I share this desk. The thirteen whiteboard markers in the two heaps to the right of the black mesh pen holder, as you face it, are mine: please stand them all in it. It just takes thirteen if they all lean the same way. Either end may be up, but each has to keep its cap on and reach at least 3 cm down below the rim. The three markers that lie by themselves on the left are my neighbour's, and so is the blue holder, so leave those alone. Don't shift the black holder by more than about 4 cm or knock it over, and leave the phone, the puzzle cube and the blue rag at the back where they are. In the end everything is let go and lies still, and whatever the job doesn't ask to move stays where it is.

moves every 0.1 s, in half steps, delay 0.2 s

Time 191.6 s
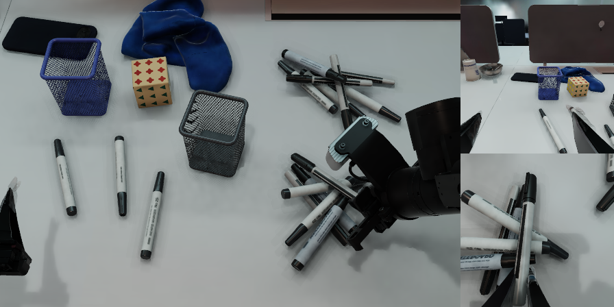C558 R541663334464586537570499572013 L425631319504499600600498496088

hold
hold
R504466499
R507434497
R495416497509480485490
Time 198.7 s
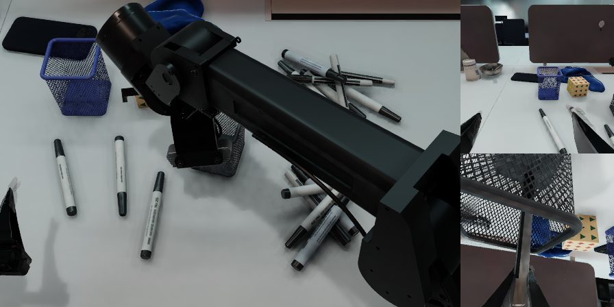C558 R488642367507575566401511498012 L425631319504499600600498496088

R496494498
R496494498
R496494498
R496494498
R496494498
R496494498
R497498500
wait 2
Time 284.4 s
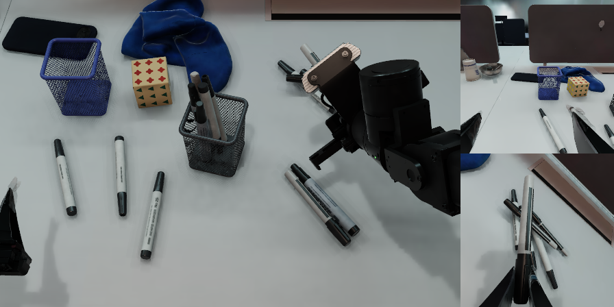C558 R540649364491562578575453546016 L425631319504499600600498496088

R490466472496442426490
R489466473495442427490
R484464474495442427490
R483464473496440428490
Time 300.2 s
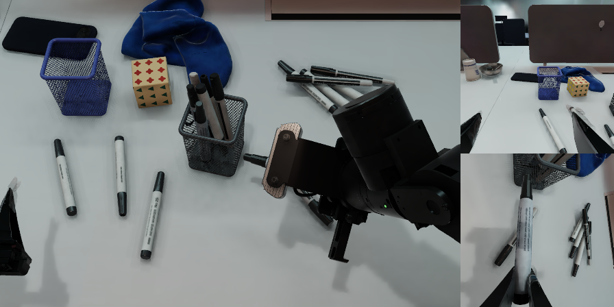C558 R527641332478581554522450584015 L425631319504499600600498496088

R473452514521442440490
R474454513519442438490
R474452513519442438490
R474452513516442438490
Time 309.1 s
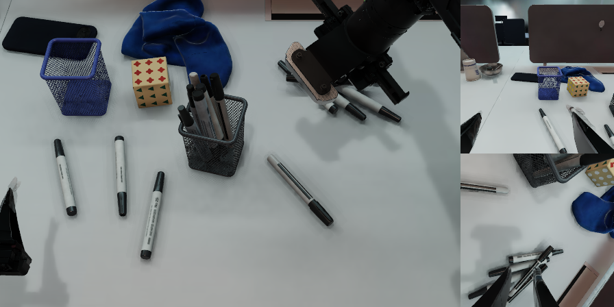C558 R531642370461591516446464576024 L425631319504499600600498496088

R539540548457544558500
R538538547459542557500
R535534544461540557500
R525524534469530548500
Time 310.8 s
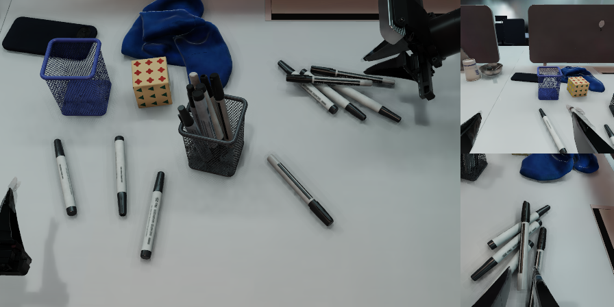C558 R550657388423562514508488599024 L425631319504499600600498496088

R492500496495500509500
R492500496495500509500
R489498496496500508500
R489496496498500510500
R492494496498500510500
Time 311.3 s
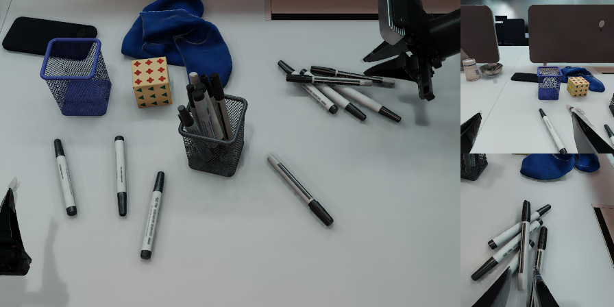C558 R550657388423563513508489599024 L425631319504499600600498496088

R492488499499500508500
R490486498499500508500
R490488498498500510500
R490490498498500510500
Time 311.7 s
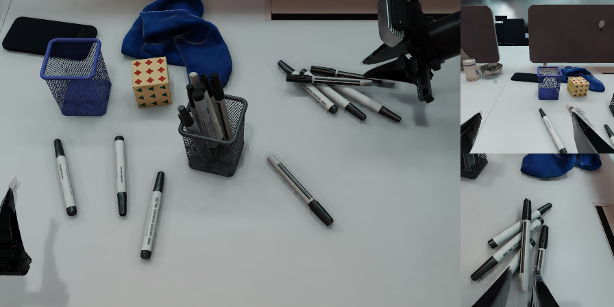C558 R550658388423562513508489599024 L425631319504499600600498496088

R490490498498500510500
R492492496496500508500
R492492496496500508500
R492494496496500508500
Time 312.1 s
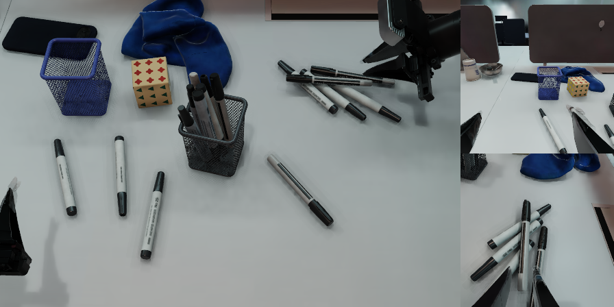C558 R550658388423562513508489599024 L425631319504499600600498496088

R491498495496500508500
R492498496496500508500
R493498498498500507500
R493496498498500507500
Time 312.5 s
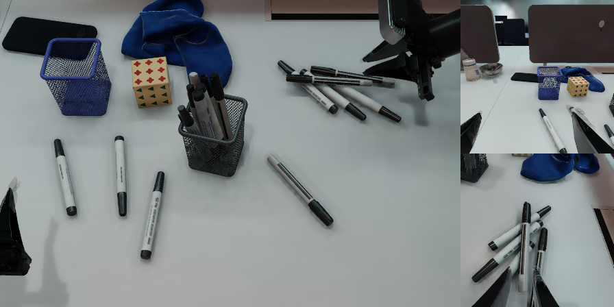C558 R550657388422562513508489599024 L425631319504499600600498496088

R493496498498500507500
R493496498498500507500
R482516499497500500500
R470536498497500493500
R467540501498500491500
R471528505502500493500
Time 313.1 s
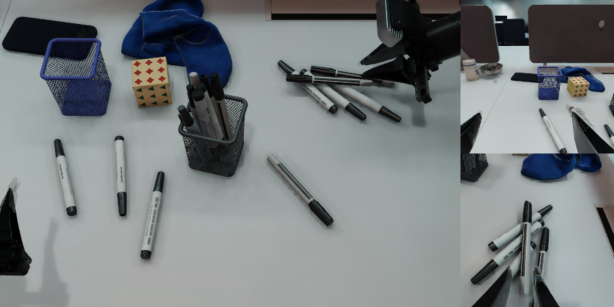C558 R548660388423562512508491599024 L425631319504499600600498496088

R475522507
R479524506
R487512506501502502476
R495500504501502502476
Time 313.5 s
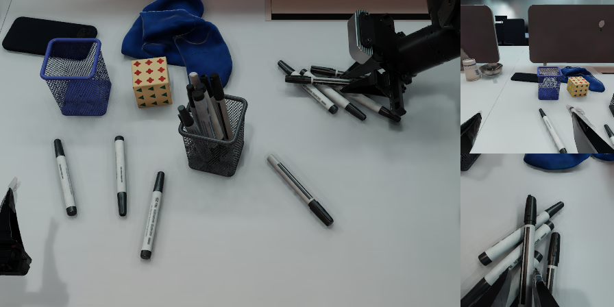C558 R542667388425566511506491599024 L425631319504499600600498496088

R500500500499502498487
R499502498497502500488
R500502497497500500488
hold
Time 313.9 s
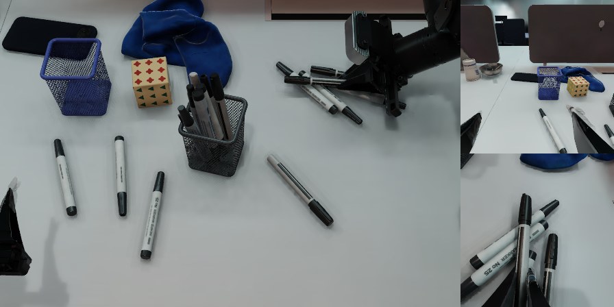C558 R542668389425565512507490599013 L425631319504499600600498496088

hold
R505472496
R509442495
R496424480508488488490
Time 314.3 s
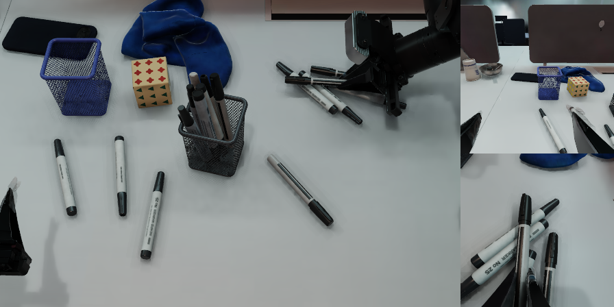C558 R542667388426566512508491599013 L425631319504499600600498496088

R485422463517478476490
R474426452525466464490
R459428446533458461490
R459444443534454457490
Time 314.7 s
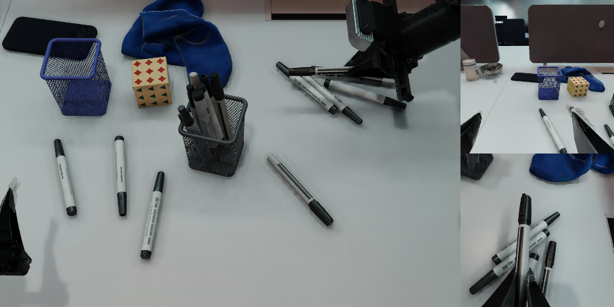C558 R541655385432573510498484599013 L425631319504499600600498496088

R463450445534454457490
R464456447534456457490
R463456448536456455490
R461456452539454456490
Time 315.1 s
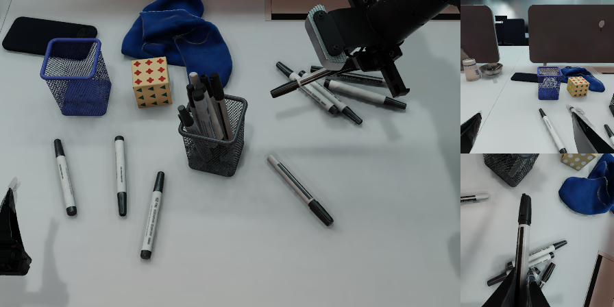C558 R532643374451587510463469588013 L425631319504499600600498496088

R462456453538454459490
R464460452538454459490
R462460453540454457490
R459460453540456457490
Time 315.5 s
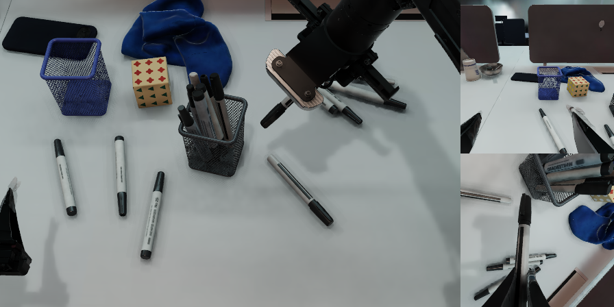C558 R523635363472594519431466563013 L425631319504499600600498496088

R459460453540456457490
R461462455542458456490
R461462455542458456490
R460462457540462457490
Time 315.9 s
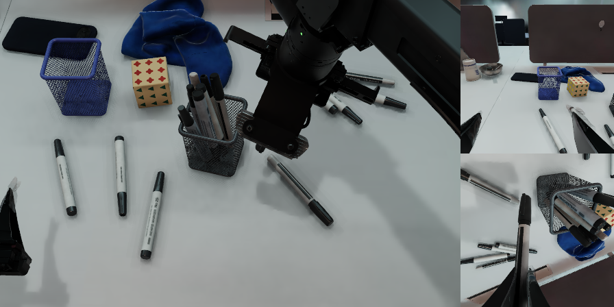C558 R514628352488593536408477531013 L425631319504499600600498496088

R464462459541466459490
R473470470533474468490
R482474481525482474490
R493484495516492485490
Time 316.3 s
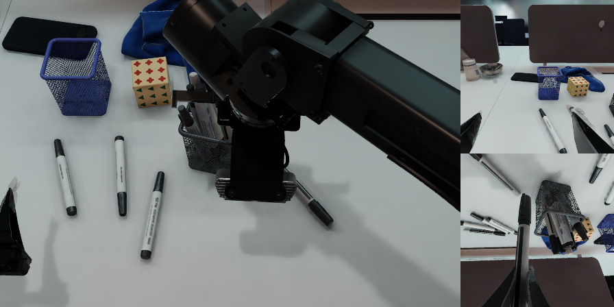C558 R505622341499583555400497502013 L425631319504499600600498496088

R505490503509498492490
R504494505
R504494505
R504494505
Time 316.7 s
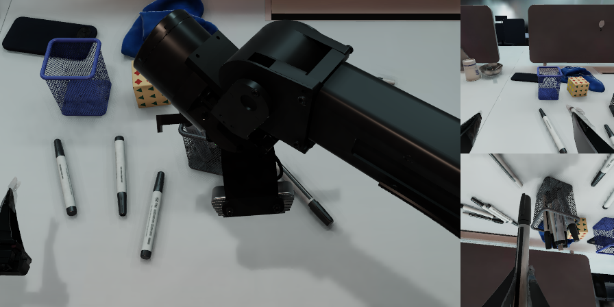C558 R503620339502579561400506496013 L425631319504499600600498496088

R504494505
R504494505
R504494505
R504494505
R503496503
hold
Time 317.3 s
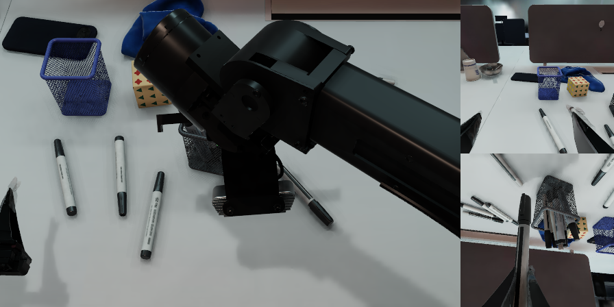C558 R503620339502579562400506496013 L425631319504499600600498496088

hold
hold
R487502529498500501490
R471506557496500501490
R465512565494500502490
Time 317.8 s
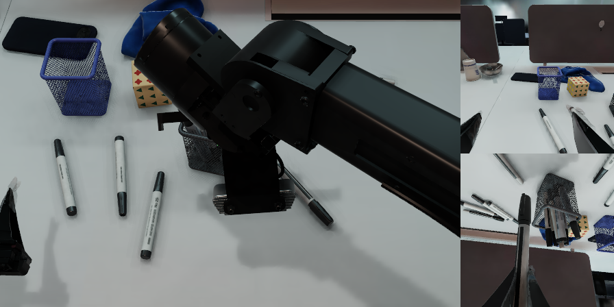C558 R503619340502578563400506496013 L425631319504499600600498496088

R467518555493500501490
R468510546494498499490
R470508542494498499490
R480524529494498499490
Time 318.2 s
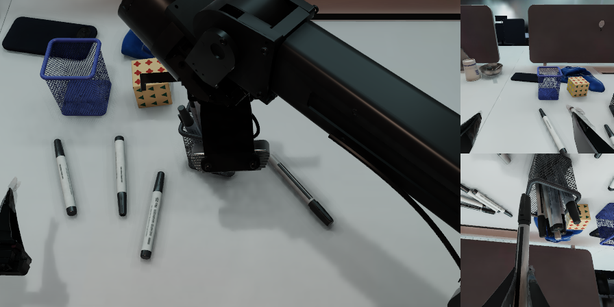C558 R496620354502578562400504497013 L425631319504499600600498496088

R487540519
R489550512
R489558506
R493560503
